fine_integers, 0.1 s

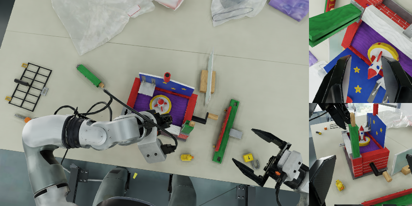R 233 -220 193, 44 89 -13, 90 -44 -1, 82. L 266 -16 161, 34 -42 -84, -28 81 -51, 33. Camera 141 -16 837, 24 4 -97, 17 -98 0
23257,-22034,19263,-16552,-10226,-14429,8167,26588,-1642,16133,-5309,27353,-7152,3333

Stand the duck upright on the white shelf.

23263,-22042,19256,-16534,-10238,-14422,8246,25297,-2346,15648,-7831,27723,-8464,3346
